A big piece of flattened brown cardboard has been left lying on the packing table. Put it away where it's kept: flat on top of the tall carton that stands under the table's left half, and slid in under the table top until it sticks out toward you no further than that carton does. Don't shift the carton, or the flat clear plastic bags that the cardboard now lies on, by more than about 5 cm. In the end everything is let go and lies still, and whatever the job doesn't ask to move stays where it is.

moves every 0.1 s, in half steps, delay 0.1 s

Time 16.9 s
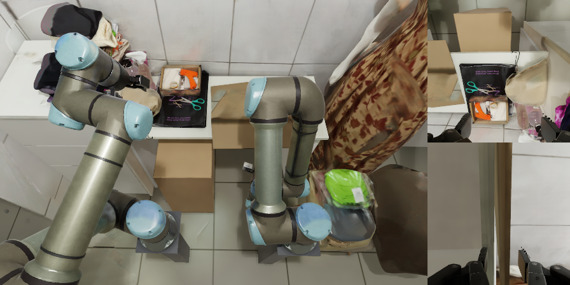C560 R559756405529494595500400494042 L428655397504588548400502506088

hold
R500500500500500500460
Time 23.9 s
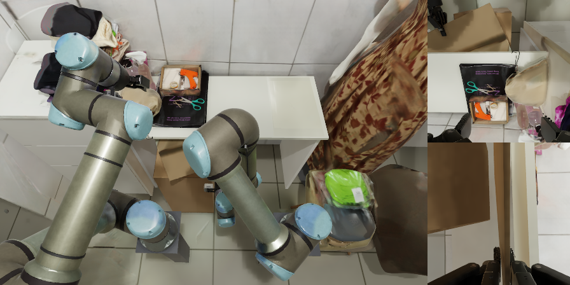C560 R500777398493504600504400504010 L428655397504588548400502506088

R487522578506496497491
R490518559
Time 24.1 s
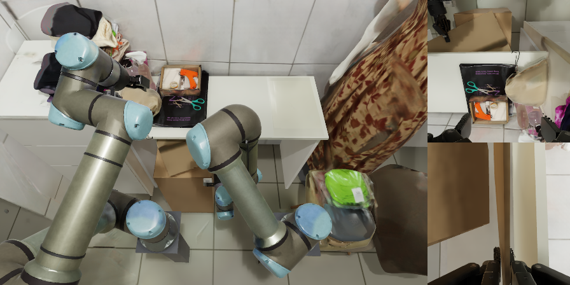C560 R499778404492503600503400503010 L428655397504588548400502506088

R495514549500498498491
R495512531
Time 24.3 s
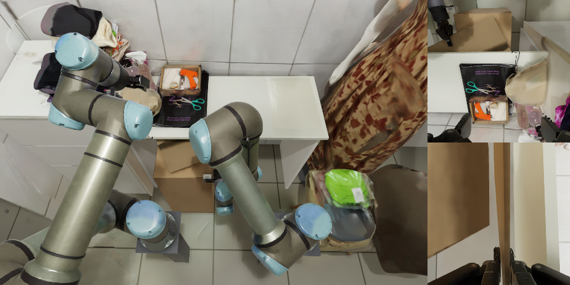C560 R498780410491502600502400502010 L428655397504588548400502506088

R498512524
R499508510
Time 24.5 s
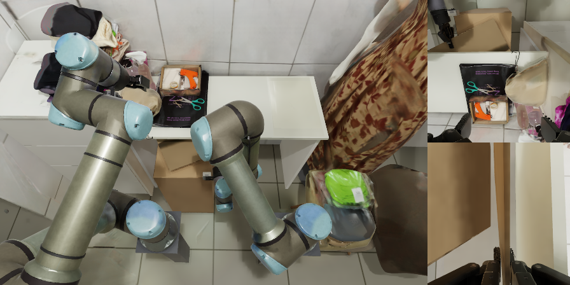C560 R497781412491502600502400502010 L428655397504588548400502506088

R501504506
hold
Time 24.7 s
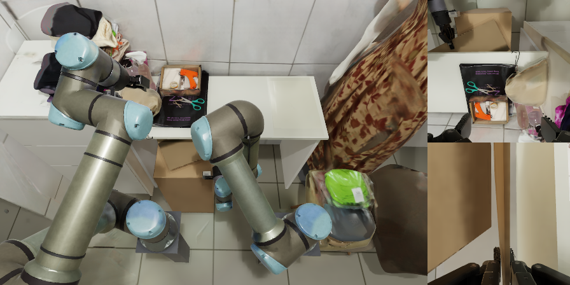C560 R497781413491502600502400502010 L428655397504588548400502506088

hold
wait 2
R500502500500500498540
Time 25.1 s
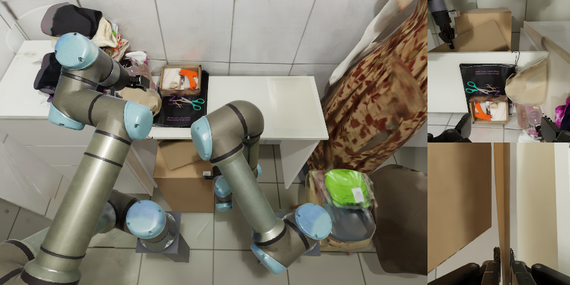C560 R497781413491502600502400502010 L428655397504588548400502506088

R500502500500500498540
R500500500500500500540
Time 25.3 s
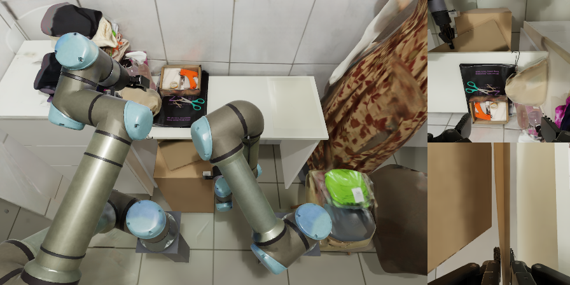C560 R497781413491502600501400502021 L428655397504588548400502506088

R500500500498500500540
R502500500498500500540
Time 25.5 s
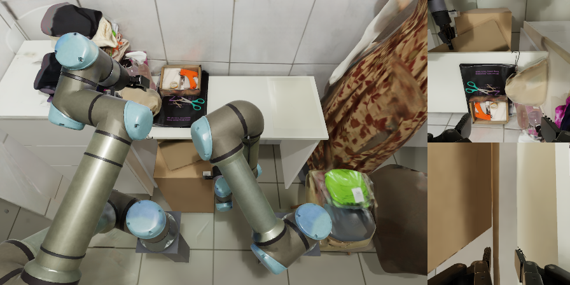C560 R497781413491502600502400503046 L428655397504588548400502506088

R500500500500500500532
R500500500502500500520
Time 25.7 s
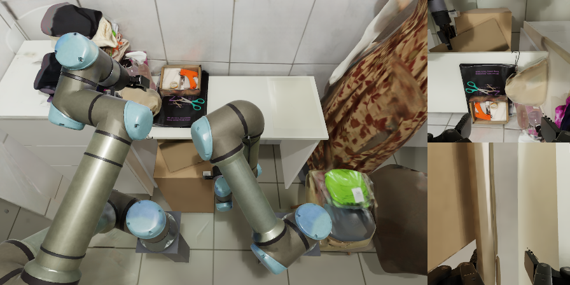C560 R497781413491503600501400503070 L428655397504588548400502506088

R500502500500500500507
hold
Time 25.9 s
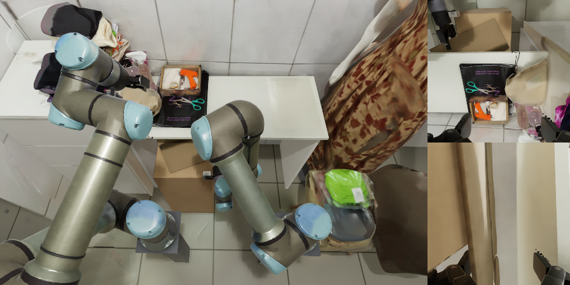C560 R497781413491502600501400502078 L428655397504588548400502506088

hold
hold
